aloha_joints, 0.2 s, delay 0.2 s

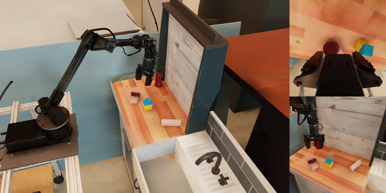R joints 31 47 -27 -2 88 8, 344 196 83, -25 -21 -95, 40 -91 10, 55. Camera 131 -605 701, 20 73 -65, 96 -26 0
[0.542, 0.814, -0.466, -0.040, 1.529, 0.135, 0.99]

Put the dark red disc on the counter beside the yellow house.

[0.620, 0.935, -0.599, -0.099, 1.649, -0.068, 1.00]
